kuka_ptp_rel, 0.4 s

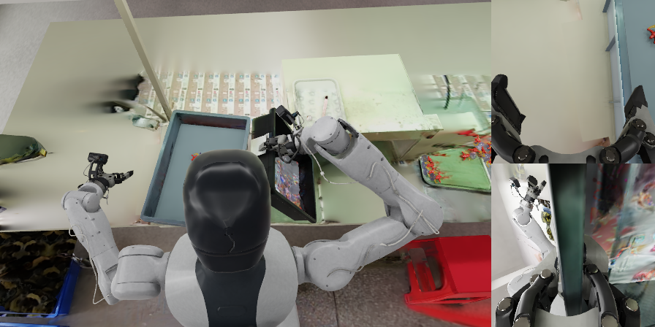R joints 24 -21 11 -118 73 50 43, 368 -103 498, 24 74 -62, -3 -64 -77, 12. L joints 84 -62 -125 -97 47 -36 -60, 457 502 232, 80 -15 -58, -18 -98 1, 121. Camera -87 -46 1289, 46 0 -89, -5 -100 -2

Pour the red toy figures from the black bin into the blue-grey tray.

R: PTP_REL {A1 -0.33, A2 6.41, A3 -7.92, A4 -0.88, A5 -20.16, A6 -3.96, A7 13.63}
R: GRIP(0.0)
